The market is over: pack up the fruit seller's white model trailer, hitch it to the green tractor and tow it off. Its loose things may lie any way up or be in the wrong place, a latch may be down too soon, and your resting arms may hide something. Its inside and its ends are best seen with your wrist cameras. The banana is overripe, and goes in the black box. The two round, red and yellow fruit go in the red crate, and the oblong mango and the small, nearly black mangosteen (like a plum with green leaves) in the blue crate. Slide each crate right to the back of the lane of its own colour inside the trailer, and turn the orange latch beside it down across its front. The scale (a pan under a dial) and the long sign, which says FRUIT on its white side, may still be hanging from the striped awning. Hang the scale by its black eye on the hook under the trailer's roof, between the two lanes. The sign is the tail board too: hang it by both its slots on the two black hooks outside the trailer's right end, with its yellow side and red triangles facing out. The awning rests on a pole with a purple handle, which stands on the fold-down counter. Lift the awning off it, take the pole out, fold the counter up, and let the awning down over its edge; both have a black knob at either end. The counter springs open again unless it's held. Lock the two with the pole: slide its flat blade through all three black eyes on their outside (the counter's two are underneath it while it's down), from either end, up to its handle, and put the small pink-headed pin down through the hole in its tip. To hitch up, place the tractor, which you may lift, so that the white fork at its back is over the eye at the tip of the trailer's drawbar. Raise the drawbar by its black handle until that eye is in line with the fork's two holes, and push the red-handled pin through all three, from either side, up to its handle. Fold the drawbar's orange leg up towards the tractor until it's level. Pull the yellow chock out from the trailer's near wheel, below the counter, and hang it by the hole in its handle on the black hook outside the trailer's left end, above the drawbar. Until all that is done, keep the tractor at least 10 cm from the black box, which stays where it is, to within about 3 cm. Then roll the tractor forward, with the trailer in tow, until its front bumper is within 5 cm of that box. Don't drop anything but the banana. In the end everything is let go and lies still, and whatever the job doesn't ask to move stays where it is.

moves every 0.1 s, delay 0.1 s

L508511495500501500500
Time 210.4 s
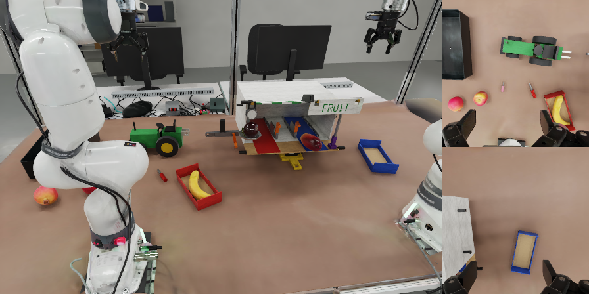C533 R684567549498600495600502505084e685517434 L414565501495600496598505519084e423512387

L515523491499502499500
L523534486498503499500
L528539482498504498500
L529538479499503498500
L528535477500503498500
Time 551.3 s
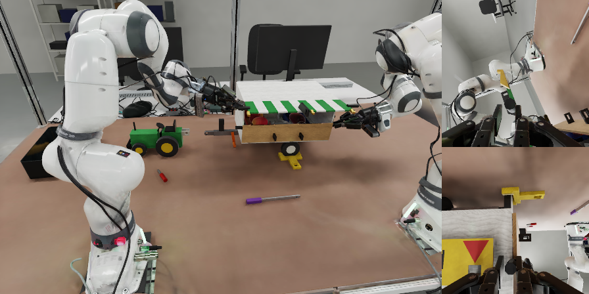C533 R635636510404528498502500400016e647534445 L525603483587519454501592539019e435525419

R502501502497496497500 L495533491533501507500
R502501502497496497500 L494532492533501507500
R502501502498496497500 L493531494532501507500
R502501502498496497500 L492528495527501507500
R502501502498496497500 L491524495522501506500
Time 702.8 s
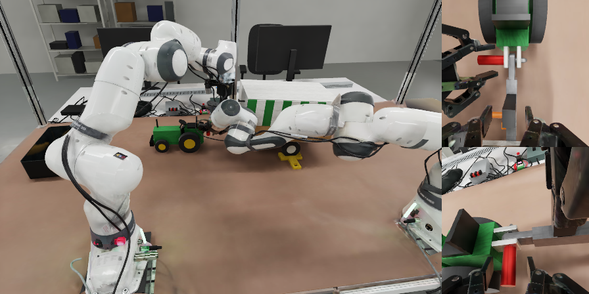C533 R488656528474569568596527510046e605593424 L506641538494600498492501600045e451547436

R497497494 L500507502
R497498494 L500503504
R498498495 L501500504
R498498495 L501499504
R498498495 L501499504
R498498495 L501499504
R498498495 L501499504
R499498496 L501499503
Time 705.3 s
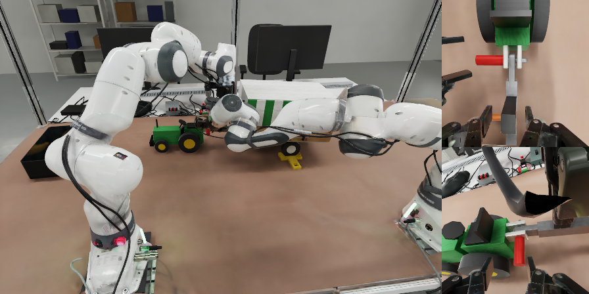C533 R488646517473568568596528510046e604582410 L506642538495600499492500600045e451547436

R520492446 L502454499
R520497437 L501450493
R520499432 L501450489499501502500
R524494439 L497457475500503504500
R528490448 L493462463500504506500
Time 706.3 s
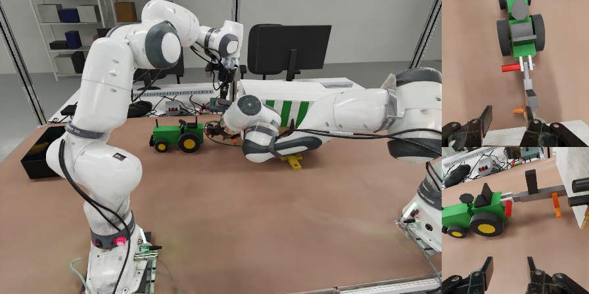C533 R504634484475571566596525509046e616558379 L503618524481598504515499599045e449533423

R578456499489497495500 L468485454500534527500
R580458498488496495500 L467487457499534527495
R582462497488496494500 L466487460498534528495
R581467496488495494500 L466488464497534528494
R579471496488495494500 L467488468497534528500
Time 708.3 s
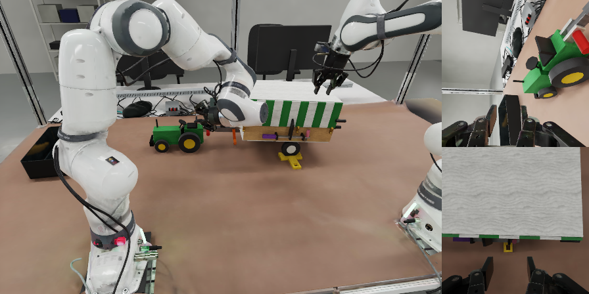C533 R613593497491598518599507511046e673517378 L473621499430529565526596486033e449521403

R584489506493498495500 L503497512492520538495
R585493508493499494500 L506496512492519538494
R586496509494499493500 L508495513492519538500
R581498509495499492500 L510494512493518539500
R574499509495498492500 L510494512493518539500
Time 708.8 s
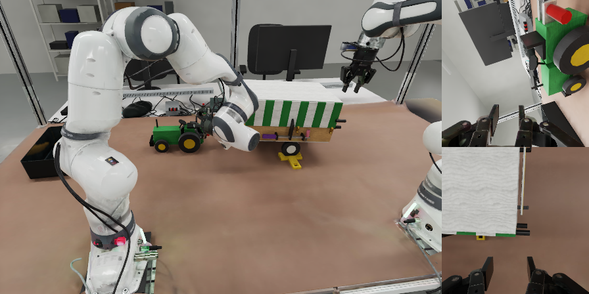C533 R643593499493600505599506512046e674516379 L471623502438508578474592470027e453525407

R559499508496498493500 L512494512494516540500
R547500508497498493500 L513494512494515540500
R530499507498499494500 L513492510498512528500
R518497505499499495500 L512491507501508516500
R511494504500500496500 L512489504503506507500
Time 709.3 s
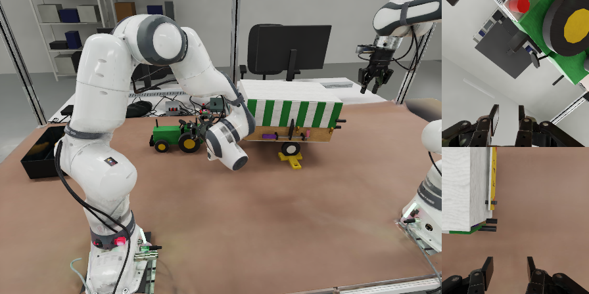C533 R658595500497600499599503513046e674516381 L471626505450493586435569467027e456528411

R509492504501500496500 L513486504504505503500
R509491505501500496500 L513485504504505502500
R509491505501500496500 L512485504504505501500
R509491505501500496500 L512485504505505501500
R509491505501500496500 L512486504505505501500
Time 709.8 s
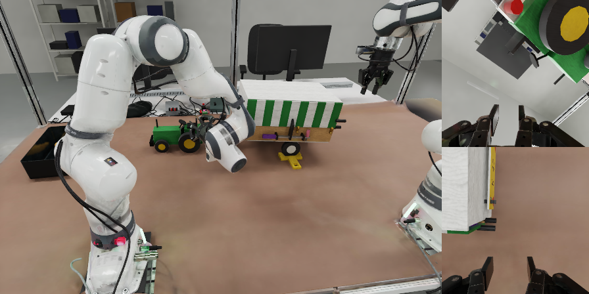C533 R658595500497600499599503513046e674515381 L472626505450493586434567467027e457528411

R509491505501500496500 L511486504505504501500
R507492504501500497500 L511486504505504501500
R504495503 L511486504504504501500
R502498502 L512486504504504501500
L512486504504504501500
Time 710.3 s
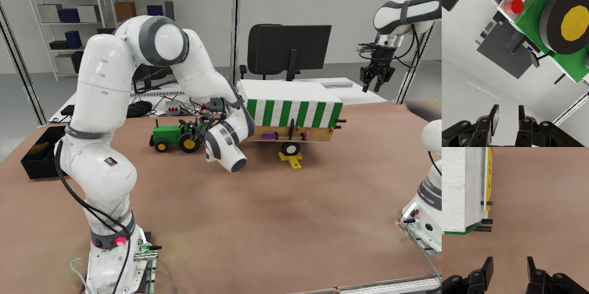C533 R660593501499600500599501514046e674515381 L472626505450493586433567467027e457528411

L512486504505505501500
L512486504505505500500
L511486504505505500500
L511486504505504500500
L511487504505504500500
L511487504505504500500
L511486504505504500500e504498493
L511486504505504500500e504498493
L514489506502507513500
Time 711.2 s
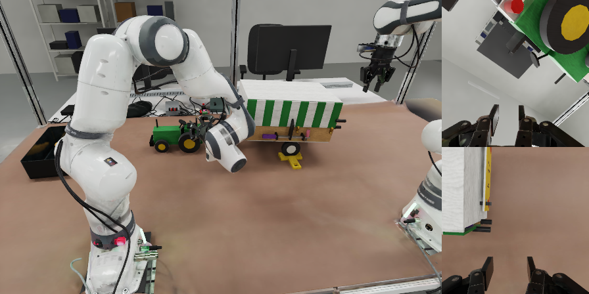C533 R660593502500600500599500514046e674515382 L472625505450492586433567468027e457529411

L516492509498510524500
L518495511496512534495
L518498511496512539495
L519499510497512541494
L522499509498512541500
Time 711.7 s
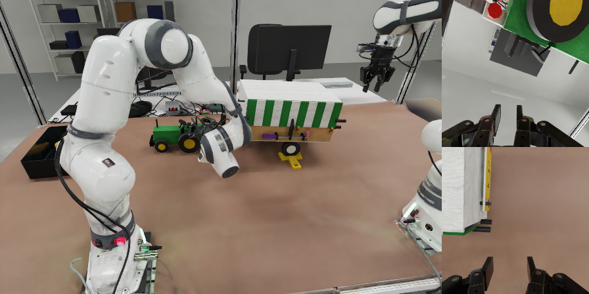C533 R660593502500600500599500514046e674515382 L474626509464483592410532470022e460531413

L524499508499511541500
L526498507499510541500
L527499506500509542500
L529499505500509542500
L530501504501509542500
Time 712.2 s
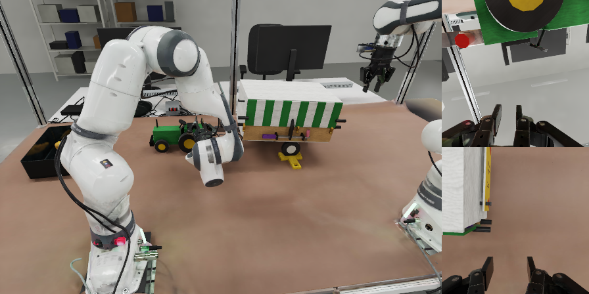C533 R660593502500600500599500514046e674515382 L479629512483474595405477477020e464535416

L531502503501509541500
L531503502502508541495
L531504500503508541495
L530505499503508542494
L530507497504508542500
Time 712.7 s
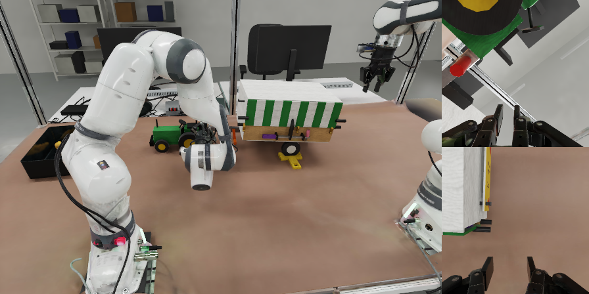C533 R660593502500600500599500514046e674515382 L485633514503472596431430482015e468539416

L529508496504508542500
L529509495504507541500
L529510494504507541500
L529511492505507541500
L529512491505507541495
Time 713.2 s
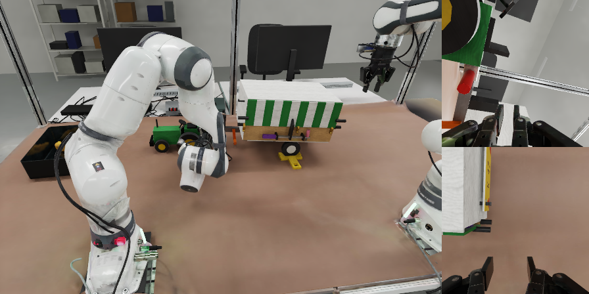C533 R660593502500600500599500514046e674515382 L491638514521475594479405479014e472541414

L529513490506507541495e522505477
L530514490506508541494e526507473
L532515490507509541500
L535517490508509541500
L535519492508509541500
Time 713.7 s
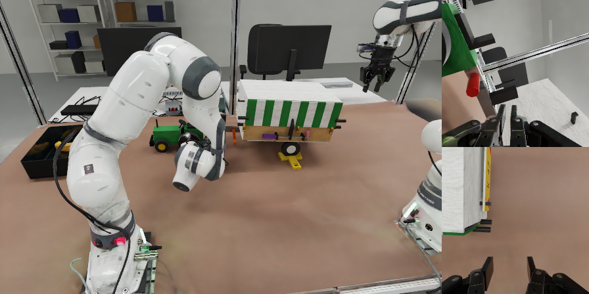C533 R660593502500600500599500514046e674515382 L497645512536484592531409472008e478543407

L536521497508509541500e530518470
L537520501509509541500e533522466
L540519505510510541500
L543520505511512541500
L543522509511512541495e534535467
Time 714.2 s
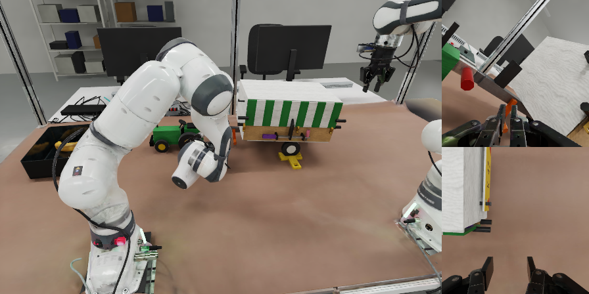C533 R660593502500600500599500514046e674515382 L506653512546497589571441462008e487548398

L541523513511512541495e534540466
L542522514511512541494
L545521514511514541500
L542519513510513537500e528547469
L537517513510512534500e525549470
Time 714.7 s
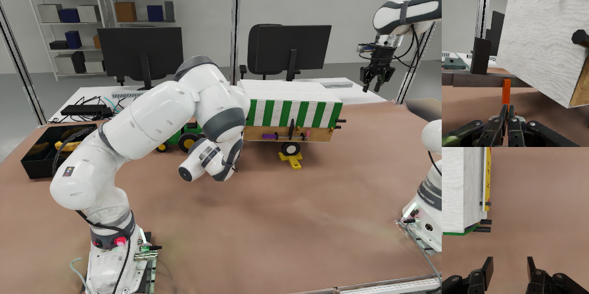C533 R660593502500600500599500514046e674515382 L516661517551511585586489450001e495559389

L531513511508511527498
L529512508507511522498
L522508504504509514498e513534481
L516504502502507508498e509524485
L513501499501505505498
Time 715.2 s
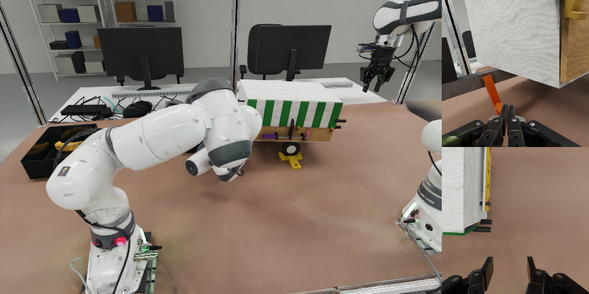C533 R660593502500600500599500514046e674515382 L521665521553517583582515444001e501570384

L512499497499505502498
L512498496499504501498
L511497496498504500498
L511497496498504500498
L511498496498504500498
L511498496498504500498
L512499496498504500498
L512499496498504500498
L512499496498504500498
L511499496498503500498
L511499496498503500498
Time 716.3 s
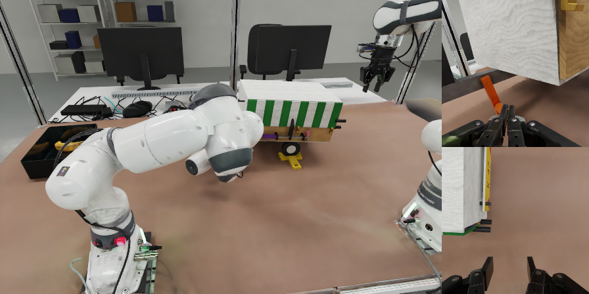C533 R660593502500600500599500514046e674515382 L522666521554517582581518443001e501572382

L510499496498503500498
L508499496498503499498
L507499497498503499498
L506499497498503499498
L506499497498502499498
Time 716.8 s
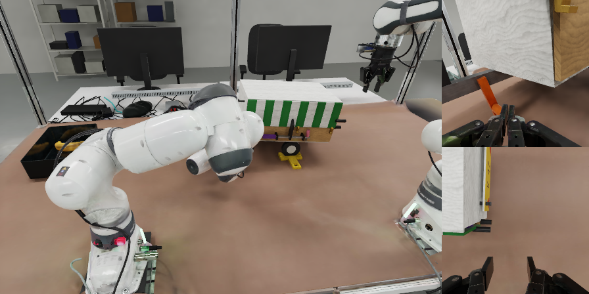C533 R660593502500600500599500514046e674515382 L523666521554518582580518443001e501572382

L506499497
L506499497
L506499497
L506499497
L506499497
L504500498
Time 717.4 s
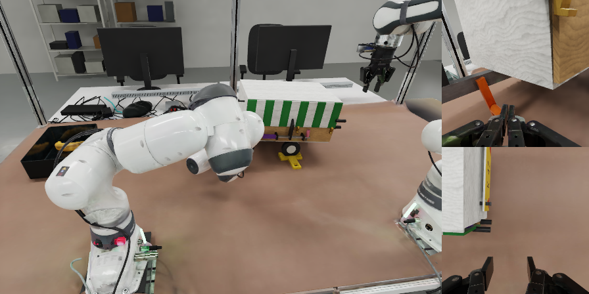C533 R660593502500600500599500514046e674515382 L524665520555518581580516442001e502572382

L502501499
hold
hold
hold
hold
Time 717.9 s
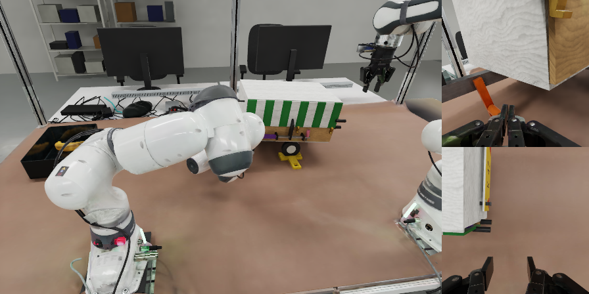C533 R660593502500600500599500514046e674515382 L524665520556519581580516442001e502573381

hold
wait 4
L505501507500501500498
L510502514
L514504521500502500498e504521509
L515506526e504527512
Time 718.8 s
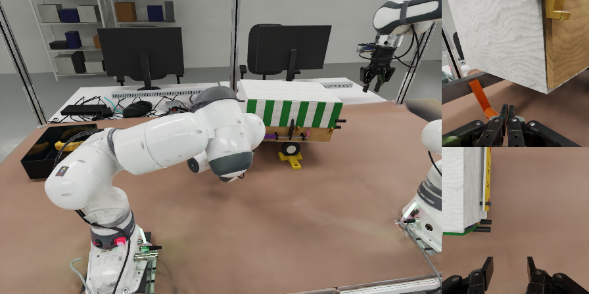C533 R660593502500600500599500514046e674515382 L527665522557519580579516440001e502575382

L515508528
L515510528500501500498
L510510521
L504507515e501516509
L499505509e501510504
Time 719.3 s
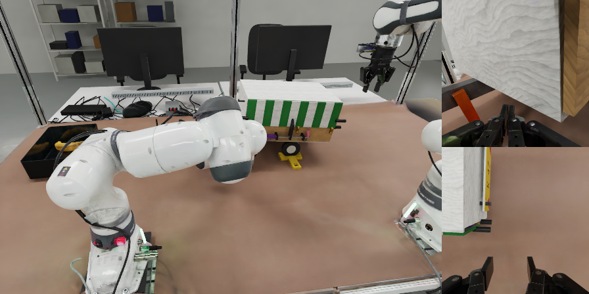C533 R660593502500600500599500514046e674515382 L533667529559518579578516439001e503581384

L498503504
L498503502
L498502501
L498501501
L497501501
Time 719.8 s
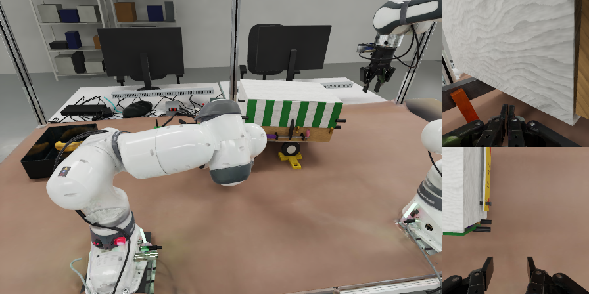C533 R660593502500600500599500514046e674515382 L533667530558518579578516439001e503583385

L497501501
L498501501
L498501501
L498501501
L498501501
L498501501
L498501501
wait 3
L493504500499497500498
L487508499499494499498
L481510498498491498498
L477511497497488498498e502506492
L471512496496485498498e502503491
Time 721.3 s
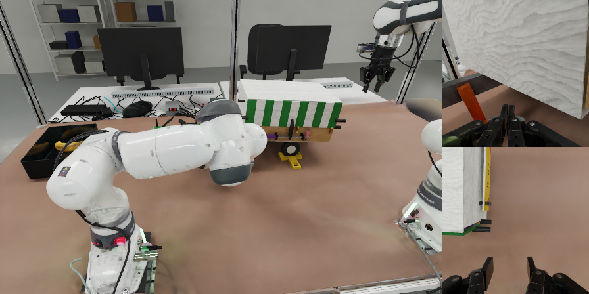C533 R660593502500600500599500514046e674515382 L530668531554519582581514443001e503584384

L467513495495482498498
L466512494494481498498
L464511494494480498498
L464504496494480498498
L465496498495480498498
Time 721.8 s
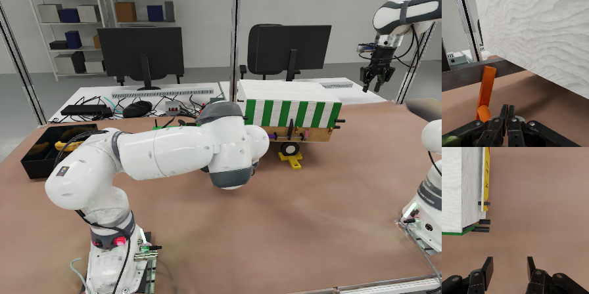C533 R660593502500600500599500514046e674515382 L520672529537525590591509460001e504583382

L467488500496480498498
L468483500496480498498
L473478499496481498498
L477474499496482498498
L483472498496484499498
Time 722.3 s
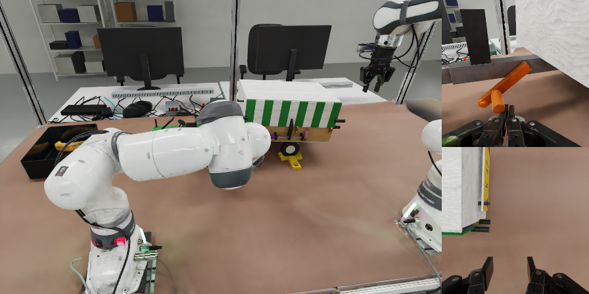C533 R660593502500600500599500514046e674515382 L510668529516530594598505482001e504582380

L486473498496486499498
L491480499498490499498e499490497
L495486499499494499498e499493498
L497492499
L499495499
